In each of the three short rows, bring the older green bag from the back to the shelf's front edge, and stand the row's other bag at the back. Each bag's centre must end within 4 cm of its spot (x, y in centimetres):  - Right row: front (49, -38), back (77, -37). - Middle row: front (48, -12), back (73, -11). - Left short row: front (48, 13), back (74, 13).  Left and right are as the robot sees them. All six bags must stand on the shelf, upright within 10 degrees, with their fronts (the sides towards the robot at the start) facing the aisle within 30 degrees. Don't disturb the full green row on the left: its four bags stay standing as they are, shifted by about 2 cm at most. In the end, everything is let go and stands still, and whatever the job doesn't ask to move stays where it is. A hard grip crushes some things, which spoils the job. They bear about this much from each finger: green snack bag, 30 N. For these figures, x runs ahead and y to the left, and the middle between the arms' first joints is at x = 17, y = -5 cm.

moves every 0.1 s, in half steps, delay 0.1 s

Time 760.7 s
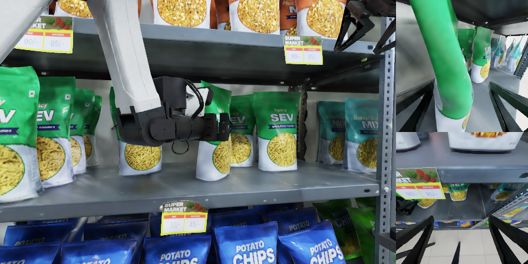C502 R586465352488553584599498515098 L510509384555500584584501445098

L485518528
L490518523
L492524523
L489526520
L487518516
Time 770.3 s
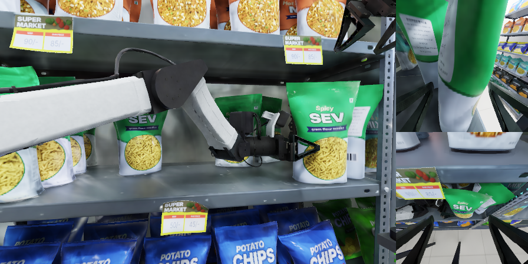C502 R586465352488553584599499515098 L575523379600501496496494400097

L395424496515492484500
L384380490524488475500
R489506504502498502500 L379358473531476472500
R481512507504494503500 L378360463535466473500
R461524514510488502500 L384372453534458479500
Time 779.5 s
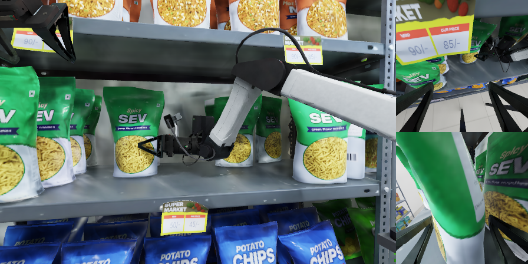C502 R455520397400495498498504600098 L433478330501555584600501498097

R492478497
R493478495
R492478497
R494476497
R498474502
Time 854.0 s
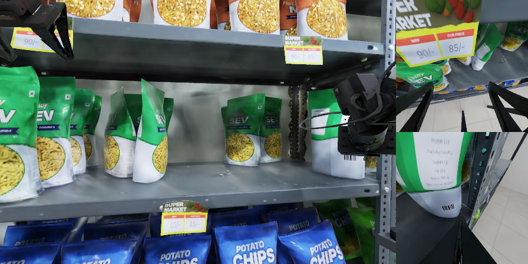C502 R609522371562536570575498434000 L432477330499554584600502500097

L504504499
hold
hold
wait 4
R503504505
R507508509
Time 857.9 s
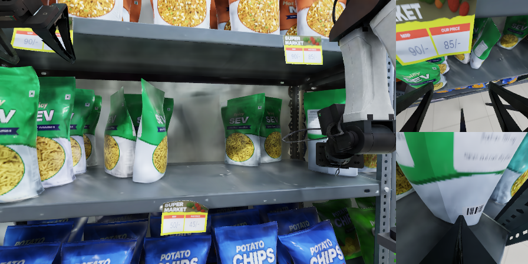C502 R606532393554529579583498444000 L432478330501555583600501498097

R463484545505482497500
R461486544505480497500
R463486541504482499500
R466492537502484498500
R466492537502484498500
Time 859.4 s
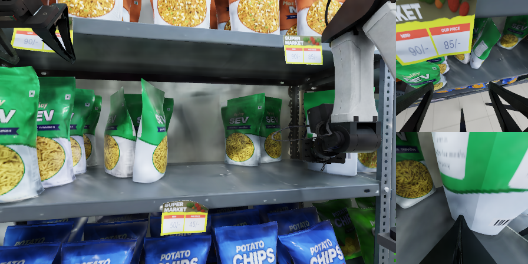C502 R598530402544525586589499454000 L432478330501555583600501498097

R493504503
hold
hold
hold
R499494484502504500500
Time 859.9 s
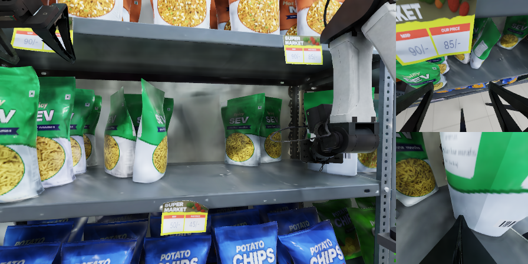C502 R597530403543525587590498456000 L432478330501555583600501498097

R497490467504506499500
R502484450507514497500
R514476437509524497500
R527466442512532498500
R535456445516536499500
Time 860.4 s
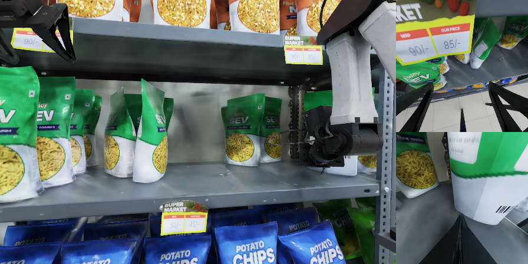C502 R594532397544527585589494456000 L432478330501555583600501498097

R543454448518540499500
R545458448518540499500
R549460449518540501500
R549462449516540501500
R550462451516540501500
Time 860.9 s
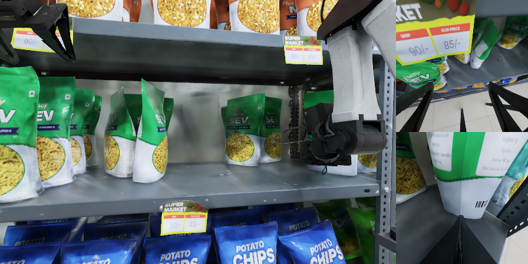C502 R599528390560522577580494440000 L432478330501555583600501498097

R550468453512538500500
R554476454508538499500
R558478454506538499500
R555482458504536499500
R552482464504534499500
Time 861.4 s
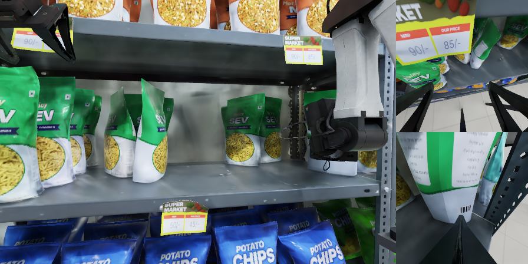C502 R604524387570517569570497429000 L432478330501555583600501498097

R539486470504526499500
R528486476506520499500
R521484481506516499500
R521486483506514501500
R519486485506512501500
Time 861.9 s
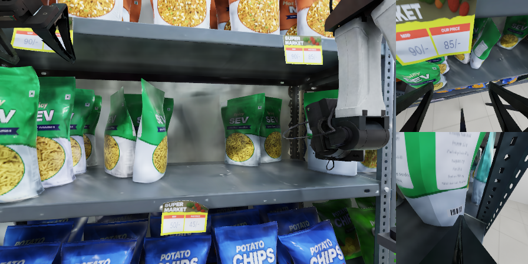C502 R608524385575517563565495424000 L432478330501555583600501498097

R519486485506512501500
R514488486506510501500
R510492489502506500500
R505500493
R503502494
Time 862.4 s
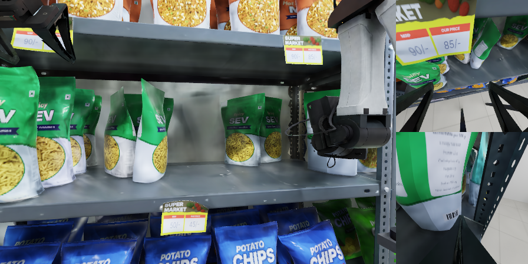C502 R610521383579515560561498421000 L432478330501555583600501498097

R501506496
R501504496
R500504498
R500504498
hold
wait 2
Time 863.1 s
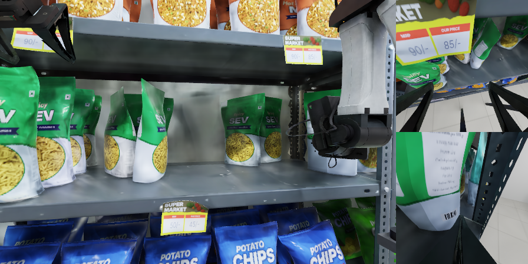C502 R610522383579515560561497420000 L432478330501555583600501498097

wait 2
R511500508500504500500
R522500516500508500500
R533500523500510500500
R533500532500510500500
R533506534498508500500
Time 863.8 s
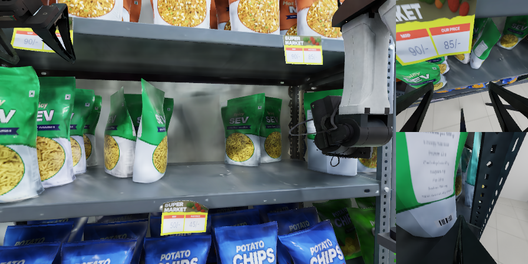C502 R615521383582514555556499417000 L432478330501555583600501498097

R531512533496506499500
R529514535494500499500
R528512539494496499500
R526510541494494499500
R526510543494492499500
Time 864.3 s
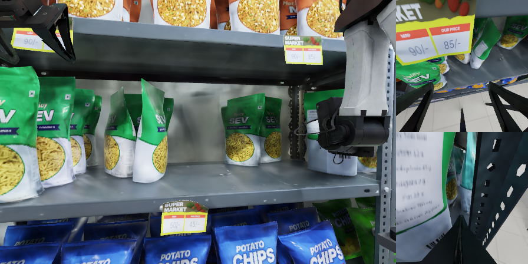C502 R624521387586514549550500413000 L432478330501555583600501498097

R525510544494492499500
R523510544494490499500
R511510544494486499500
R499512542494480501500
R487512543496476501500
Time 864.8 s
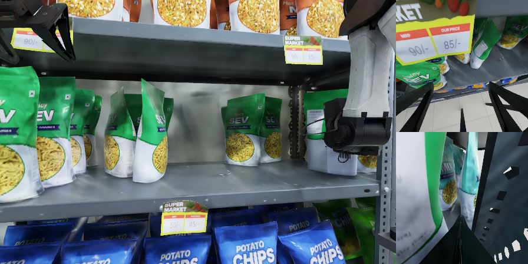C502 R629521390585515550550499414000 L432478330501555583600501498097

R483510544496474501500
R479510543496472499500
R477508543496472499500
R477506541498472500500
R478506539500472500500
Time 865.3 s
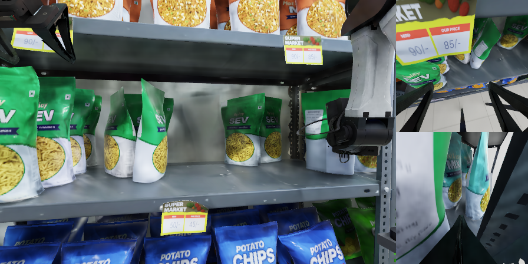C502 R628522393581516557558498418000 L432478330501555583600501498097

R478504537500472500500
R476504535500472498500
R474502534502472498500
R473500532502472498500
R473502530502472498500
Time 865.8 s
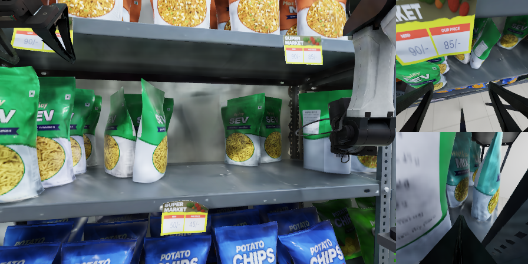C502 R626522396574518565566498425000 L432478330501555583600501498097

R473500530502472498500
R473500528504472499500
R471498530504472499500
R471498528504472499500
R471496528504470499500
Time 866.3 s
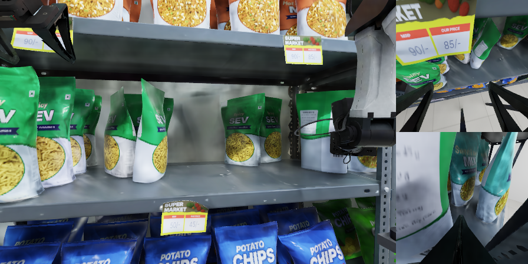C502 R625523398568519571572498431000 L432478330501555583600501498097

R472496526504470499500
R472494526505470497500
R470490526507470497500
R469488528507470497500
R468488525507470497500
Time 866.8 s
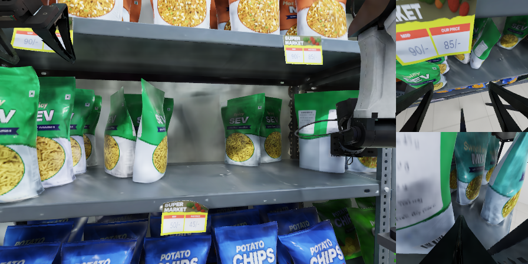C502 R623524399559521578580498440000 L432478330501555583600501498097

R468488525509470497500
R468486523509470497500
R468484525509470497500
R466484525509470495500
R464484523509470495500
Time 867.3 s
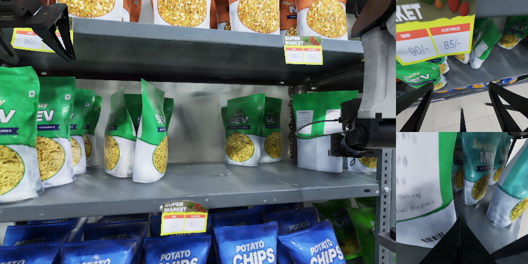C502 R622525401552522583585499447000 L432478330501555583600501498097

R464482523509470495500
R464482523509470495500
R464482523509470495500
R462482522509470497500
R454480523511470498500
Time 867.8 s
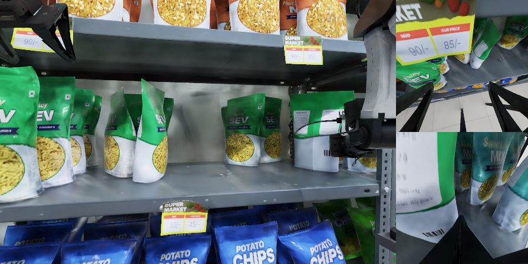C502 R619525402543522587590499456000 L432478330501555583600501498097

R448480524511472496500
R443480526511476496500
R437478527511480496500
R429480525511482496500
R434480522511488496500
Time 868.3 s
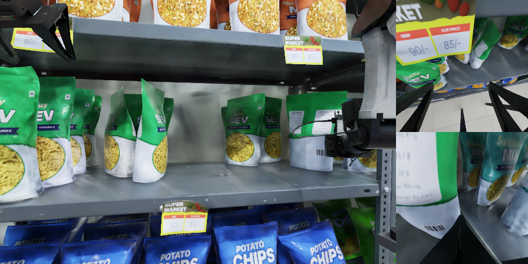C502 R612525404534523591594499465000 L432478330501555583600501498097

R457480517511494496500
R466480513511498496500
R472480512511500498500
R470480511511500498500
R472480512511498498500
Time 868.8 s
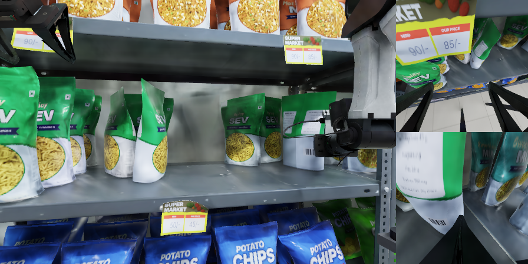C502 R605525405533522592594498467000 L432478330501555583600501498097

R474480512510498500500
R474480512510500500500
R470480511510500500500
R470482511510498500500
R478482513510498502500
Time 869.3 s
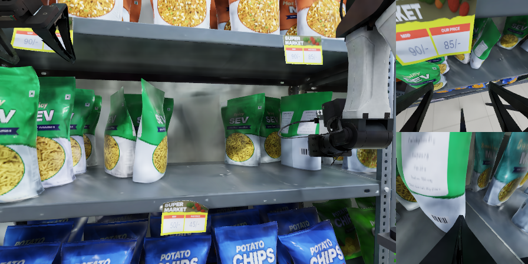C502 R602525406534522592594497466000 L432478330501555583600501498097

R486482512510498502500
R492482511510500502500
R492482511510500502500
R492482511510500502500
R492482511510500502500
R492482511510500502500
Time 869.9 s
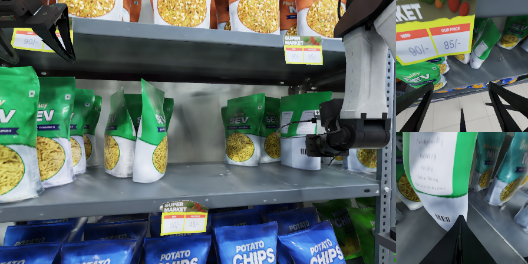C502 R600525406533522592594497467000 L432478330501555583600501498097

R496482510510500500500
R499486508508500499500
R501492508
R499496506
R499500504
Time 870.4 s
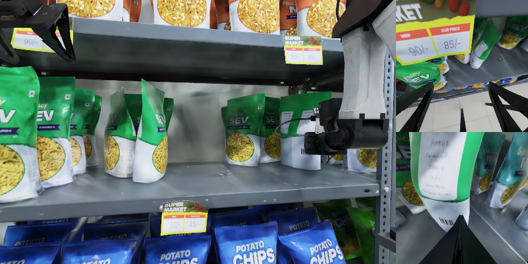C502 R600522407533518593594499466000 L432478330501555583600501498097

hold
hold
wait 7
R496494485
R494486471500500500500
R496468451504494499500
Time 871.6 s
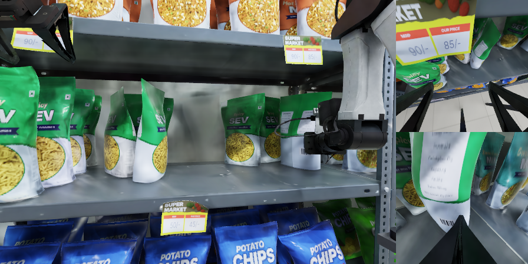C502 R600522407533517593594499466000 L432478330501555583600501498097

R498446433507490497500
R506430448512482498500
R511428469513472496500
R512452488505468495500
R501476496499464496500
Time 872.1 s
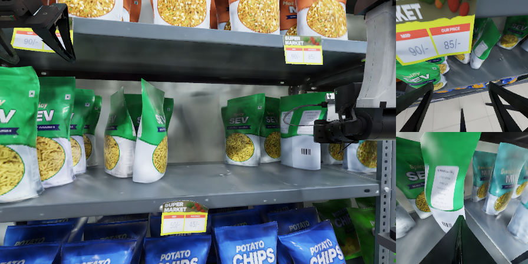C502 R603509400527507596596501472000 L432478330501555583600501498097

R489488504494462497500
R488488512496462497500
R487478516500468498500
R488474514503472496500
R485484506500478498500
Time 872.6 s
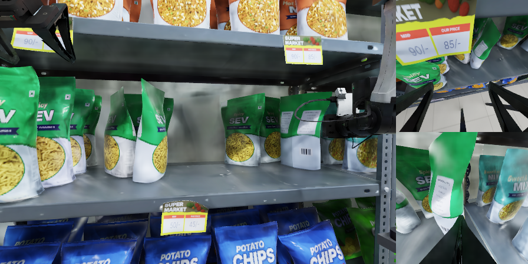C502 R604507402511507599599501488000 L432478330501555583600501498097

R488490500498486498500
R490494496496490497500
R494494497498494498500
R496490497498494498500
R498488498
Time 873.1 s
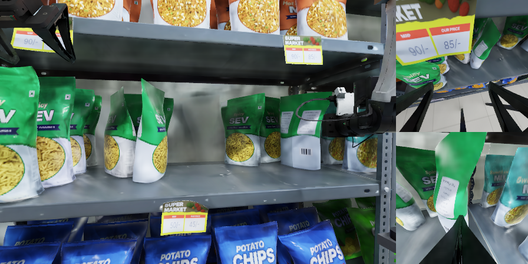C502 R603507403507508599600501493000 L432478330501555583600501498097

R498488498
R498494498
hold
hold
hold
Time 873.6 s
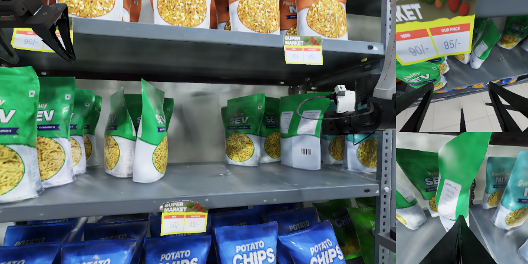C502 R603506403504508600600500495000 L432478330501555583600501498097

hold
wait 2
R502496502502500500540
R503494505502498500540
R503492509502496500540
R502492511502494500540
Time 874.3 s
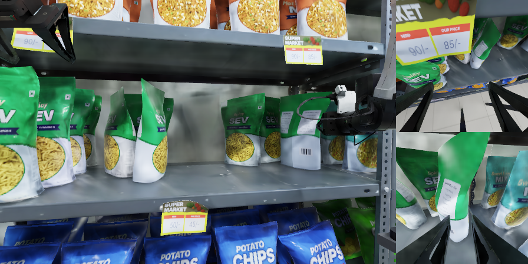C502 R603506403504508600600500496044 L432478330501555583600501498097

R500494512502494500540
R498500512500494500531
R498502512500494500515
R500506512498494502506
R499502532500488502500
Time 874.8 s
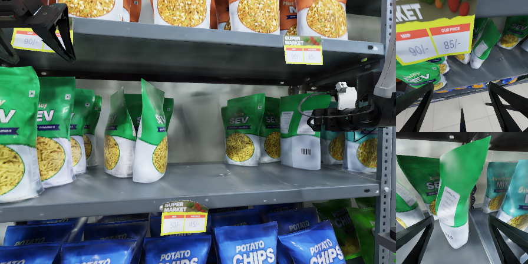C502 R604502405502504600600499498098 L432478330501555583600501498097

R496498552500480502500
R488502561500480502500
R479516555495484503500
R468528537493488505500
R461532526491488507500
